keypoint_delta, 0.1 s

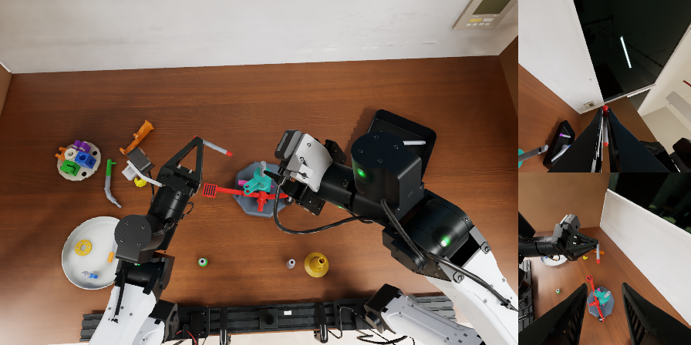R 32 497 214, -75 42 51, 46 -23 86, 46. L -112 551 271, 39 -23 89, 14 -94 -30, 7. Camera 903, 0 93 37, 100 0 0

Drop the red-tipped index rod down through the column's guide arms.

R469522511503503501499507494 L500501502499507503501494498
